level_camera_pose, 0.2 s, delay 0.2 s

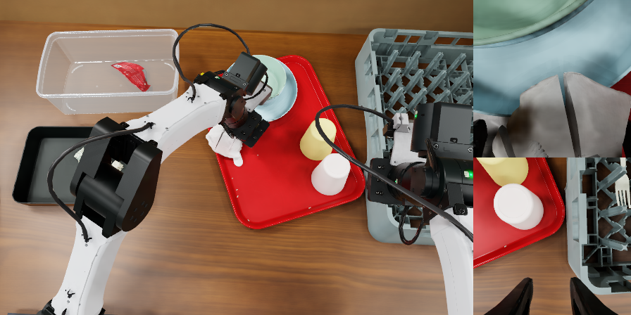R 250 610 225, 5 93 35, 99 -1 -12, 28. L 6 787 436, 14 94 30, 78 8 -62, 91. Camera 817, 0 91 41, 100 0 0
R563652306505593535599499488028 L501697359514594530578508438091

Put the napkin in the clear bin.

R563652306505593536599499488028 L501697359514594530578508438072
